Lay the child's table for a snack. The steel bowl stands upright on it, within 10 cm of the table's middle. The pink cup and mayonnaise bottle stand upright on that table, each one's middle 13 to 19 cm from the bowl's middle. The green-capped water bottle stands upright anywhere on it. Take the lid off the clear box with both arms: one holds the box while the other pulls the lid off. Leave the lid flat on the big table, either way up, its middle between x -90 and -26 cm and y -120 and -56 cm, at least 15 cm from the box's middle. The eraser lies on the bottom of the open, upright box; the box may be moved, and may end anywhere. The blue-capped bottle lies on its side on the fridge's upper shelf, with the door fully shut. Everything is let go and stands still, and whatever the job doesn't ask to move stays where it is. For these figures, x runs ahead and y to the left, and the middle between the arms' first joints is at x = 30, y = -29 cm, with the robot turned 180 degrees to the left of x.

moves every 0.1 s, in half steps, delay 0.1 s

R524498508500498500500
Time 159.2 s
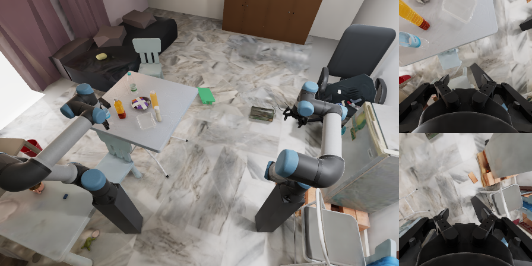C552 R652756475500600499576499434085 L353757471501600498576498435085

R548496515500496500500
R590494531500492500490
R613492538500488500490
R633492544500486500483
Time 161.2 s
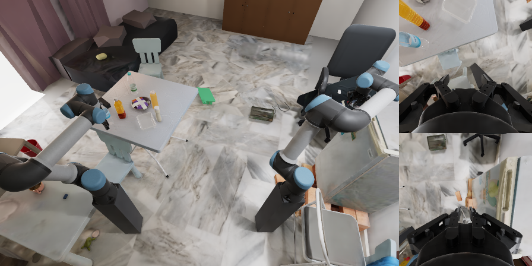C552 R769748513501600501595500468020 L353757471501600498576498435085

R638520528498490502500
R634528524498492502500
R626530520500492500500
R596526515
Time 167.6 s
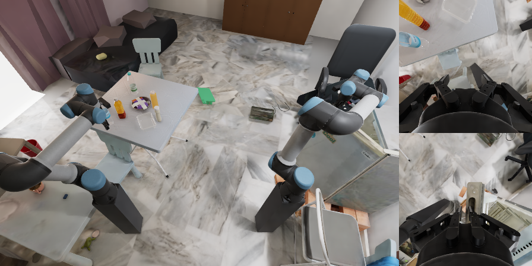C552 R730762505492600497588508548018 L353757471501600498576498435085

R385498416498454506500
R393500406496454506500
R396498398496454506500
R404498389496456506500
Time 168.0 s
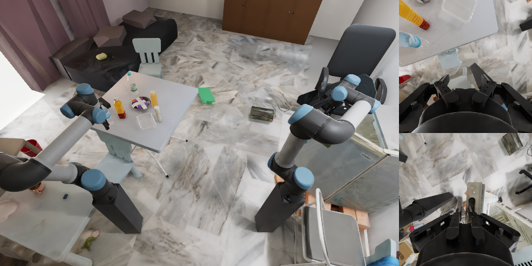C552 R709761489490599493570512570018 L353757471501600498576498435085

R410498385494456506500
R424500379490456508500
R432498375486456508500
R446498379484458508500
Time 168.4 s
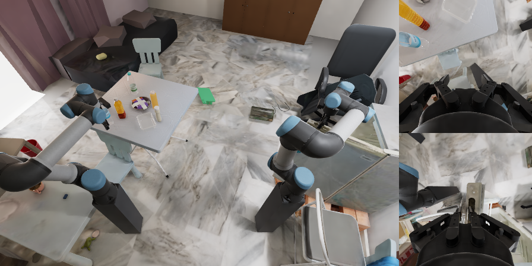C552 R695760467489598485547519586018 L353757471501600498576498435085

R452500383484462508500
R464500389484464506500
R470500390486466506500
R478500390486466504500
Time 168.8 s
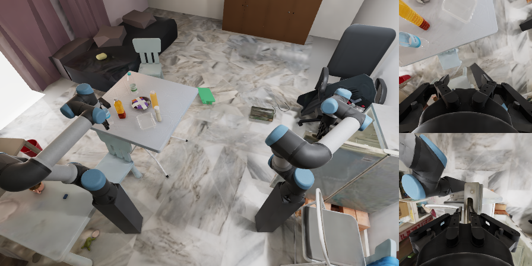C552 R687760444491595472523530593018 L353757471501600498576498435085

R482502388484466504500
R488500388484464504500
R494500388484464504500
R499500406486472502500
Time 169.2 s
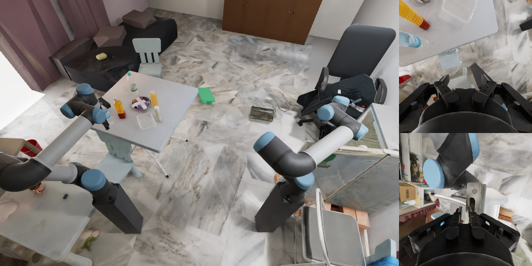C552 R685759424497592461501539592018 L353757471501600498576498435085

R501500424488478500500
R501474464494488500500
R500450490498494502500
R485436544504512500500
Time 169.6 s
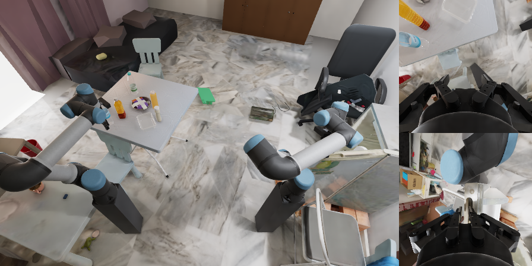C552 R685755417500591458495542590018 L353757471501600498576498435085

R469444580506526498500
R456458615510538496500
R454470619510540496500
R461482597510532498500
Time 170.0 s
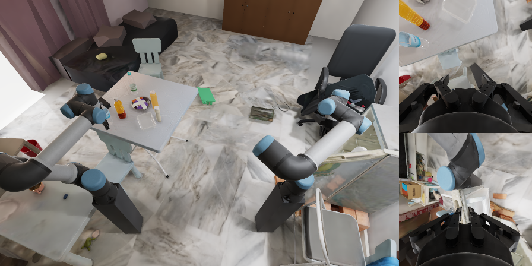C552 R678746434495593463514537592018 L353757471501600498576498435085

R473488572506524500500
R489496534504512500500
R496500516
hold
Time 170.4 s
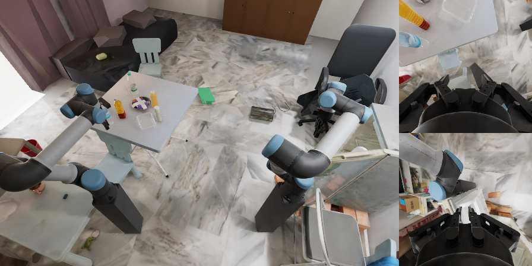C552 R675744443492594467524534591018 L353757471501600498576498435085

hold
hold
L514488518506494498500
L529478536510486496500
L553458565520474490500
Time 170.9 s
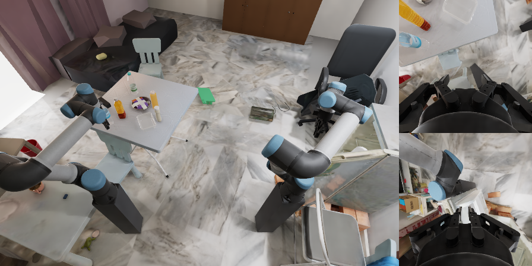C552 R675745443491594467524534591018 L355755473502600501578499437085

L567446581526468488500
L580434597530464486500
L582434599530462486500
L580436597530462486500
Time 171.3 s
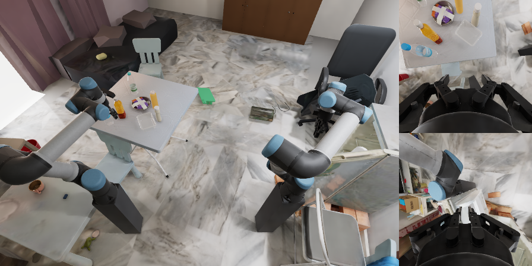C552 R675745443491594467524534591018 L369744491508597521591501459085

L575438591530464488500
L559452571522474490500
L543464553516482492500
L522482526508492496500
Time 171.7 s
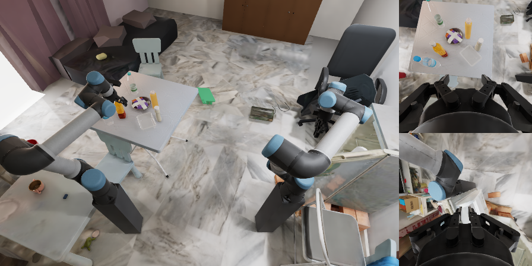C552 R675745443491594467524534591018 L378737502510593534596500473085

L510488512504496498500
L504496502
L502496502
L502496502
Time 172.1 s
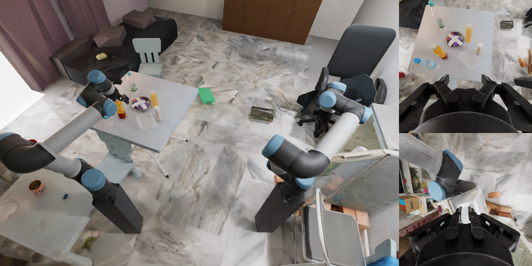C552 R675745443491594467524534591018 L380735503510593536597500475085

L502496502
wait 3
L514512516498498502500
L526526530494496502500
L549550555488492502500
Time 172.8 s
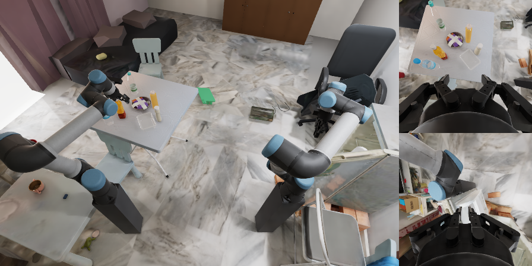C552 R675745443491594467524534591018 L382737506508593535597500476085

L561562569484488500500
L573574581480486502493
L575576583480486502493
L577578585478486502490
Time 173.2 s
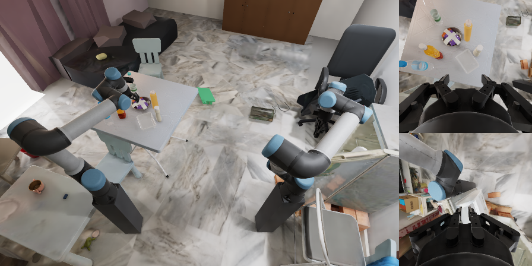C552 R675745443491594467524534591018 L394750520505597525599499484078

L577578585480486502500
L577578583478486502494
L575578583480486502500
L575580583478486502495
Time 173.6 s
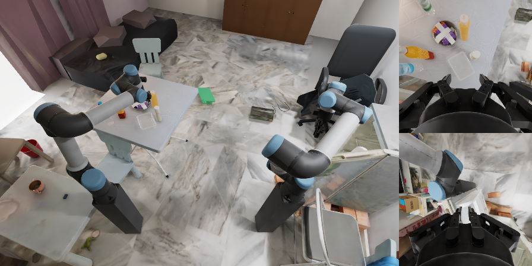C552 R675745443491594467524534591018 L408764535502599512600499493072

L573580583480486502500
L559590567484490502500
L543596551488492502500
L520584524492496502500
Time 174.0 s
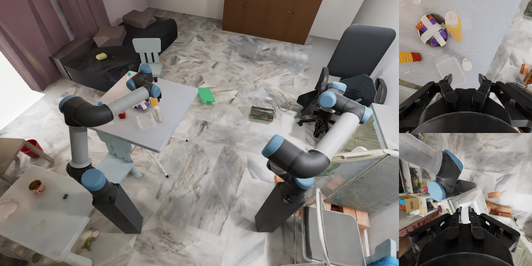C552 R675745443491594467524534591018 L420781549500600501600500500070

L508564510
L498534500
L498518500
L498504500
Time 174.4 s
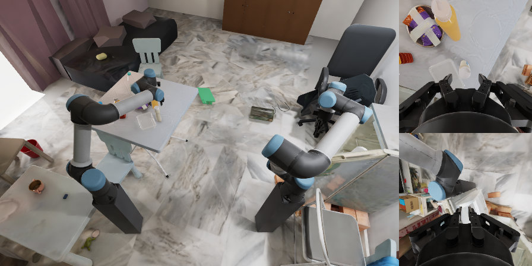C552 R675745443491594467524534591018 L421787549499600500600501500070

L498502500
L498502500
L498502500
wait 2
L498526498
L498548498
L498562498
L498558500
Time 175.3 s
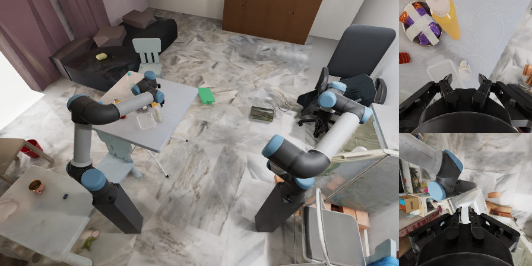C552 R675745443491594467524534591018 L421794549499600500600501501070

L498536500500500500460
L498516500500500500460
L498500498500500500460
L498500498500500500460
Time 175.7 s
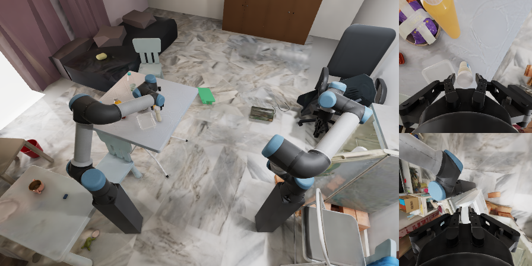C552 R675745443491594467524534591018 L420799549499600500600501501038

L500500500500500500461
L500500500500500500463
L500500500500500500463
L500500500500500500464
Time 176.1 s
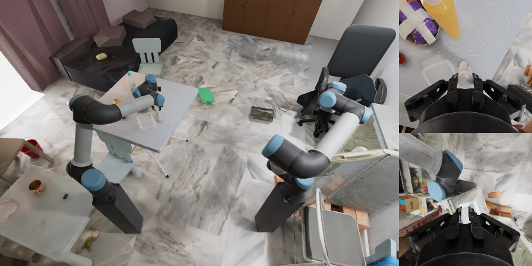C552 R675745443491594467524534591018 L420799549499600500600501501036

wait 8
L502472502
L504446504
L510400506
L514372508
L502354494502494498490
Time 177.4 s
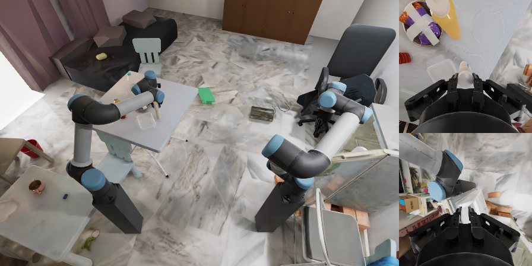C552 R675745443491594467524534591018 L421782550499600499600501501036

L488358476504490498490
L453404437504478500490
L427446409506470500490
L406482389504464500490
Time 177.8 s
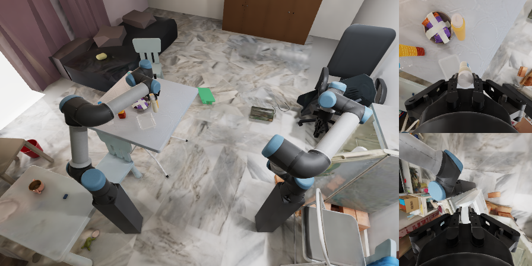C552 R675745443491594467524534591018 L414768540499600500599501513036

L404486389506464500490
L402490389506464502490
L402492389506464502490
L402492391506464500490
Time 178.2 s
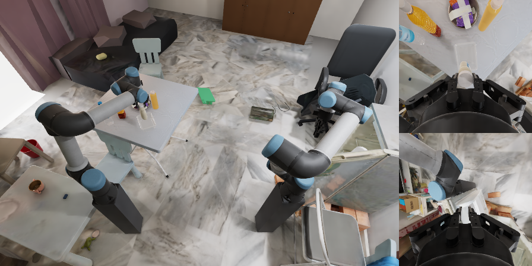C552 R675745443491594467524534591018 L396766520497600502594502535036

L402494391506464500490
L402494389506464500490
L400494390504464502490
L398498394504464502490
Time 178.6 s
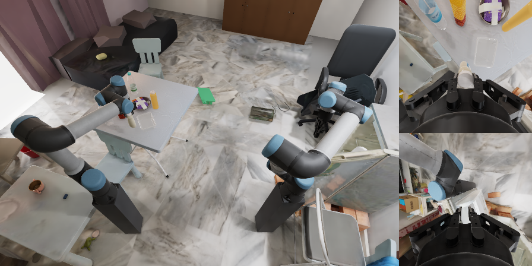C552 R675745443491594467524534591018 L378766499496600504583501555036

L394502398504462502490
L388508402504462502490
L385512406504460502490
L381518414504460504490
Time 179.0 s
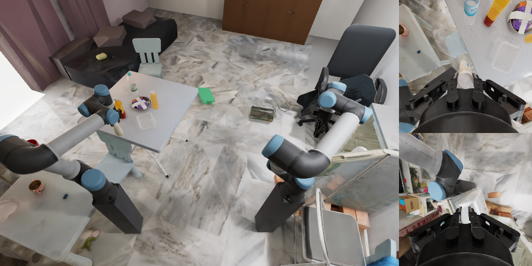C552 R675745443491594467524534591018 L356768479493600504565501576036

L379520418504460504490
L375526426502460504490
L373530430502458504490
L369536438502458504490
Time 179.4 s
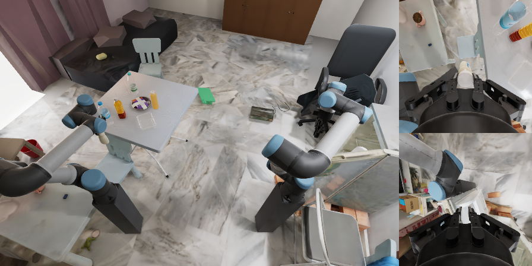C552 R675745443491594467524534591018 L336772467490599503547502588036

L367538442502458504490
L365540448502458504490
L365542450502458504490
L365544452502458506490
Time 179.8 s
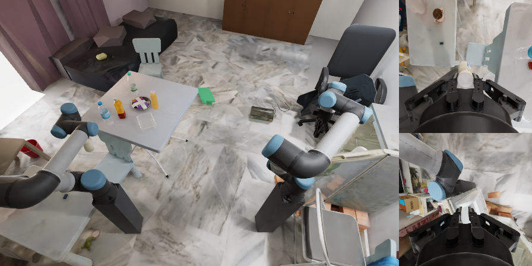C552 R675745443491594467524534591018 L308781456487599500518502598036

L365544452502458506490
L365544452500458506490
L365544450500460504490
L365546450500460504490
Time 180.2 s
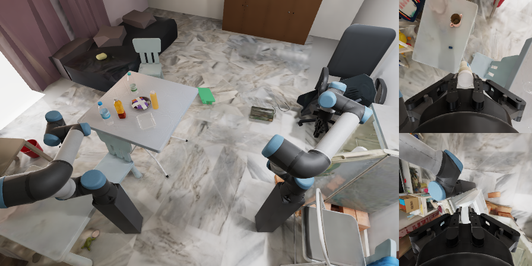C552 R675745443491594467524534591018 L287788448484599497495502600036

L365544452502458506490
L365542452502458506490
L365542452502458506490
L369540454500460504490
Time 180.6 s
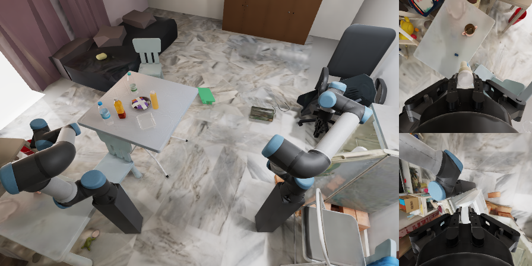C552 R675745443491594467524534591018 L260798437483598493466501594036

L373538458500462506490
L401528468500470504490
L428520475502478504490
L464506491502490502490
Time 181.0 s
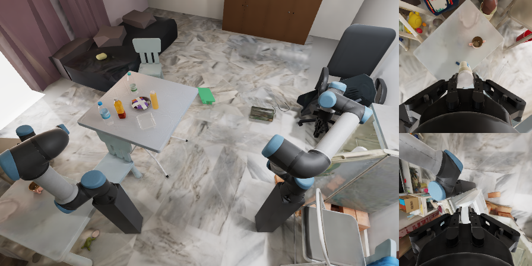C552 R675745443491594467524534591018 L244803432483598489451501587036

L482500498
L496496504
L498496504
L498496504
L498498502
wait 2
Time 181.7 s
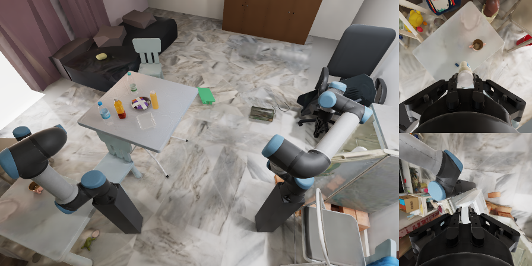C552 R675745443491594467524534591018 L242803431482598490449500586036

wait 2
L482510484500502500490
L464520471500504498490
L431538443502508496490
L415548429502510494490
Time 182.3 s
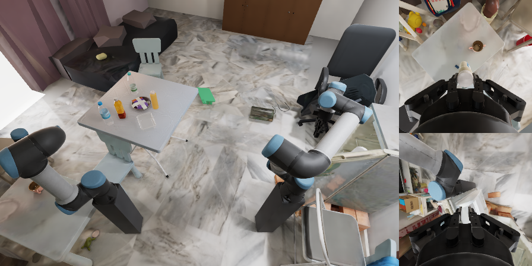C552 R675745443491594467524534591018 L234807425483598491452500588036

L401558416502512492490
L401560416502512492490
L397560412504514492490
L399560412504514492490
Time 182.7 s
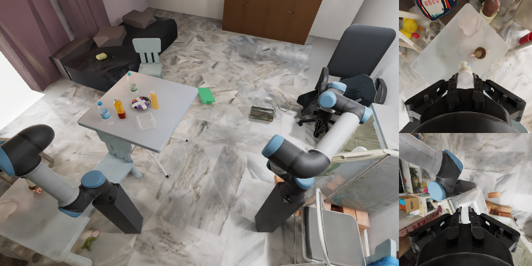C552 R675745443491594467524534591018 L218816411486599493459500591036

L399560412502514492490
L399562414502512492490
L399562414502512492490
L399562414504512490490
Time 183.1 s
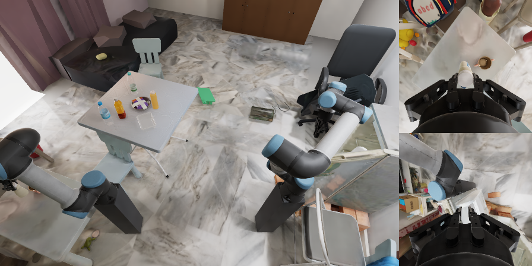C552 R675745443491594467524534591018 L199826396490599496467501594036

L401562412504512490490
L401562412504512492490
L401564412502514492490
L401564412502514492490
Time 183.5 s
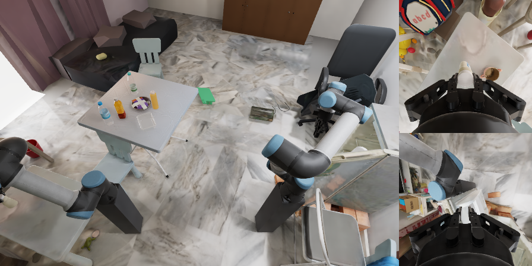C552 R675745443491594467524534591018 L180837380495600498474500597036

L409576417502512492490
L415588421504510492490
L447604451502506494490
L476610472
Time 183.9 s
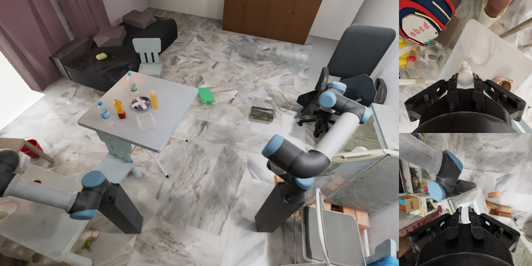C552 R675745443491594467524534591018 L164851366499600500481500598036

L500592494
L500566496
L502532498500500498519
L504518498500500498519
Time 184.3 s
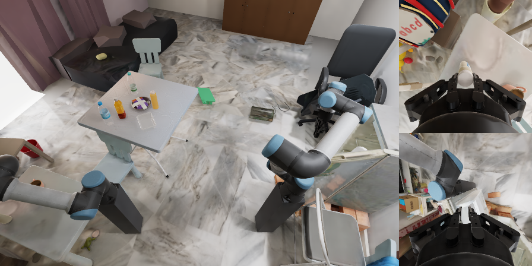C552 R675745443491594467524534591018 L163864366500600500481500598039

L502506498500500498519
L502506498500500500514
L504506498
L506506498
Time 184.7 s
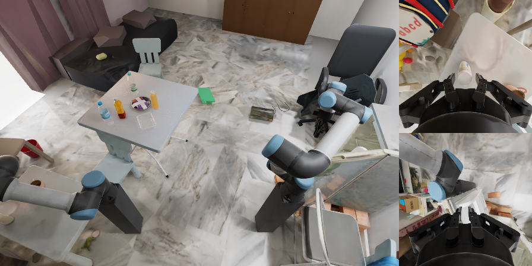C552 R675745443491594467524534591018 L163864366499600500482500598055

L504504498
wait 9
L500472500
L500444500
L522406518
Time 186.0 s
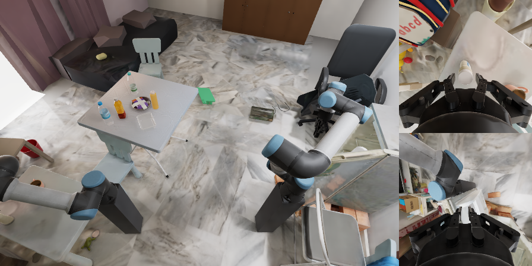C552 R675745443491594467524534591018 L164861366500600500481500598055

L543390535
L571386559
L583396571
L597406583500504500500
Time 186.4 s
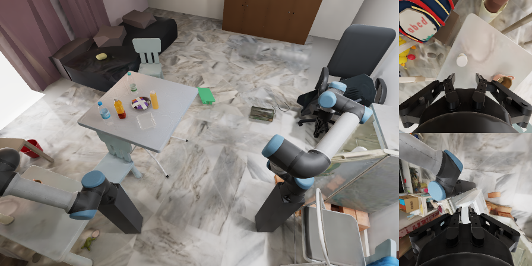C552 R675745443491594467524534591018 L175843374500600500481500598055

L601410584
L603418584502508502500
L607424584502510504500
L609432586502514504500
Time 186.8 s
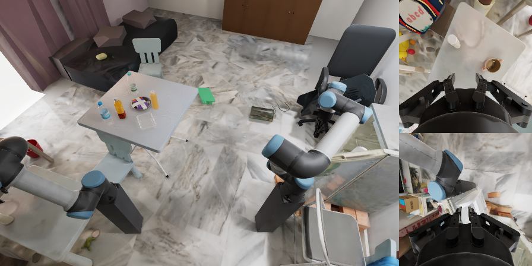C552 R675745443491594467524534591018 L197828390500600500486500599055

L611436588500514504500
L613440588500514504500
L615442588500516504500
L617444588500516504500
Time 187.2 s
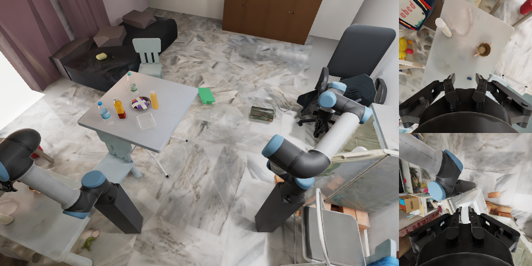C552 R675745443491594467524534591018 L219818405499600500496500600055

L615446588502518504500
L617450586502518502500
L617450586502518502500
L621450586500516502500
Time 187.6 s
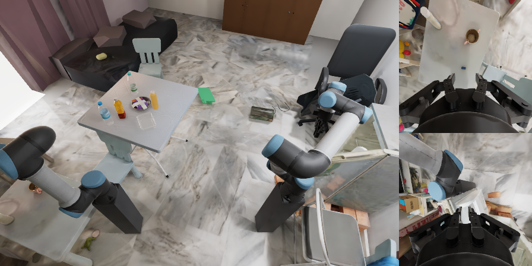C552 R675745443491594467524534591018 L237811418498600501505499600055

L619448588500516504500
L619450586500518504500
L619450586500518504500
L621450584502518502500
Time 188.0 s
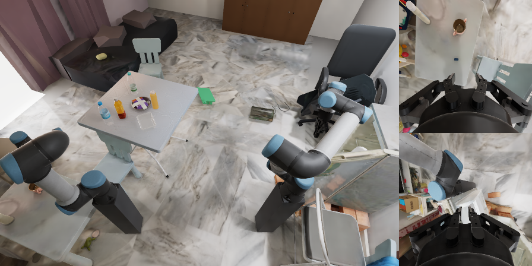C552 R675745443491594467524534591018 L259802434496600501516500599055

L621450584502518502500
L621452584502518502500
L621452586500518504500
L619454584500518504500
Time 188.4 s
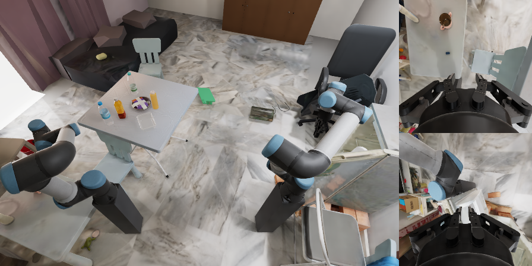C552 R675745443491594467524534591018 L281794449495600502527499596055

L621454584500518502500
L619454588502516502500
L617454592502516502500
L614456598502516502500
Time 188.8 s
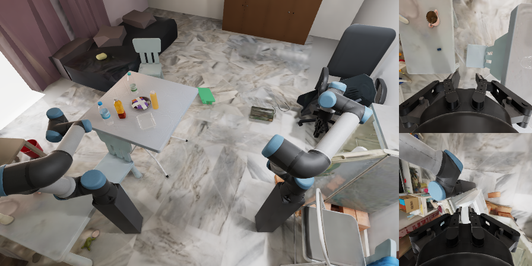C552 R675745443491594467524534591018 L303786465494600503537500593055

L610458602500516502500
L606462606502514502500
L604466610502514504500
L602470614502512502496
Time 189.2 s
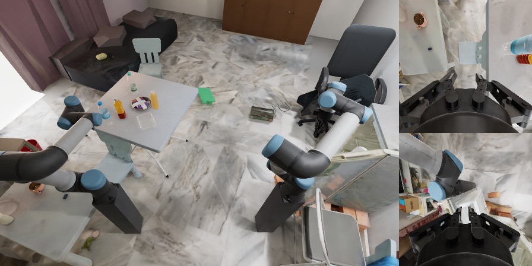C552 R675745443491594467524534591018 L322780483493600504545500589055

L598472619500512502500
L592474623500510502494
L590478627500510502500
L584482629502510502500
